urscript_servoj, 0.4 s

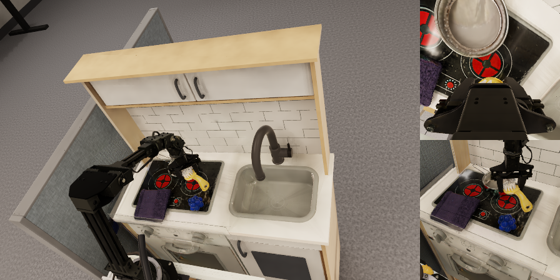R joints -1 15 16 1 60 -36, 331 -5 72, 1 1 -100, 54 -84 0, 42. Camera -181 -508 852, 58 42 -70, 29 -90 -31
servoj([-0.0187, 0.2607, 0.2796, 0.0206, 1.0474, -0.6262])
rq_move(65)

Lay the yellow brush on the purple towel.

servoj([0.1633, 0.1528, 0.3727, 0.0043, 1.0417, -0.4650])
rq_move(94)
